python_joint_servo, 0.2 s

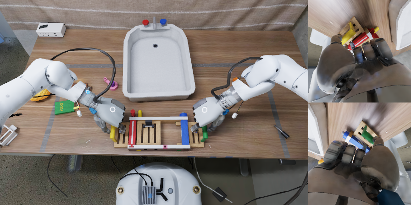R joints 35 -49 -113 -75 -67 67 -34, 426 -179 81, 0 -7 -100, -1 -100 7, 34, tips -51 -140 234, -47 -182 234, -20 -142 134, 1 -143 131, 21 -149 123. L joints -28 46 106 -70 78 -68 45, 428 177 72, 1 7 -100, 1 -100 -7, 34, tips -67 144 219, -66 187 220, -32 149 122, -11 150 120, 9 156 112. Camera 158 9 845, 46 1 -89, -1 -100 -1
right.servo_j([0.602, -0.858, -1.969, -1.313, -1.164, 1.172, -0.586])
right.gripper.move(0.034)
right.move_thumb(-0.051, -0.140, 0.234)
right.move_index(-0.047, -0.182, 0.234)
right.move_middle(-0.020, -0.142, 0.134)
right.move_ring(0.001, -0.143, 0.131)
right.move_little(0.021, -0.149, 0.123)
left.servo_j([-0.496, 0.801, 1.850, -1.217, 1.368, -1.190, 0.791])
left.gripper.move(0.034)
left.move_thumb(-0.067, 0.144, 0.219)
left.move_index(-0.066, 0.187, 0.220)
left.move_middle(-0.032, 0.149, 0.122)
left.move_ring(-0.011, 0.150, 0.120)
left.move_little(0.009, 0.156, 0.112)

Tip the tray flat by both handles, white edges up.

right.servo_j([0.629, -1.042, -1.971, -1.568, -1.176, 1.012, -0.480])
right.gripper.move(0.036)
right.move_index(-0.047, -0.181, 0.234)
left.servo_j([-0.530, 0.968, 1.872, -1.466, 1.322, -1.031, 0.651])
left.gripper.move(0.036)
left.move_ring(-0.011, 0.151, 0.120)
